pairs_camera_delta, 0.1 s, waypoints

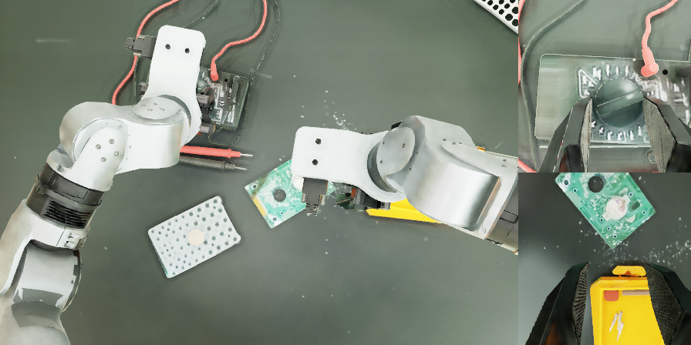R 96 10 652, -25 13 96, 16 -97 18, 40. L -79 -100 710, 12 -37 92, 98 19 -5, 35. Camera 714, -2 -17 -98

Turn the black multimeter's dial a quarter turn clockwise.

R: position x=+0 y=+1 z=+1 rotation rx=+0.2 ry=+0.0 rz=+0.3 grip=-1 | L: position x=+1 y=+2 z=+2 rotation rx=-0.7 ry=+2.0 rz=+11.4 grip=-10
